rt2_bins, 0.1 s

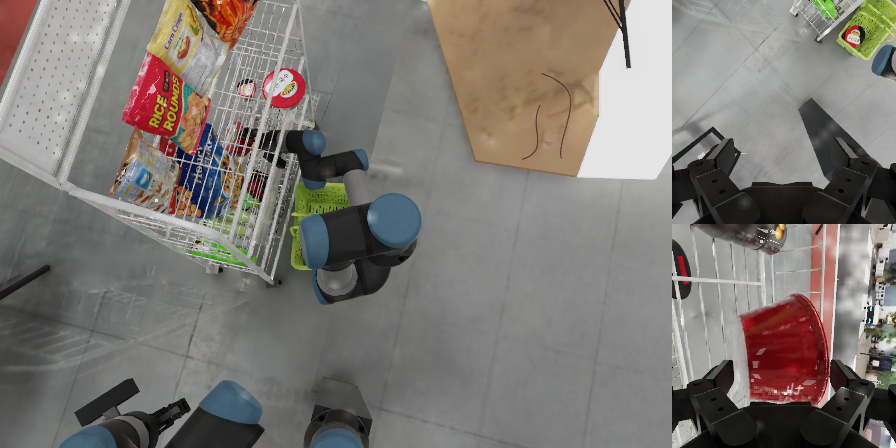R 520 -544 -418, 87 1 -50, 50 -1 87, 85. L 330 246 296, 0 0 -100, -68 -74 0, 85. Camera 61 18 1297, 5 -20 -98, -97 -25 0

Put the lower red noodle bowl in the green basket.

0 127 128 126 128 132 128 1 128 128 128 128 128 128 0
